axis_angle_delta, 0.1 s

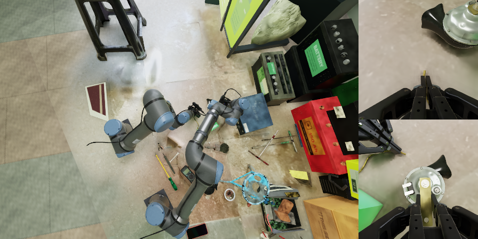R 754 116 80, -25 37 -89, 82 57 1, 19. L 616 189 18, 57 17 -80, 28 -96 0, 3. Camera 281 -95 1440, 11 20 -97, 87 -49 0

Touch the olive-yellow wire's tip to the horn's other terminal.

right position: -0.1 0.0 -1.3; rotation: 0.99 0.16 0.03 0.1; gripper: 0.0
left position: 0.0 0.0 0.0; rotation: 0.51 -0.77 0.38 0.2; gripper: 0.0
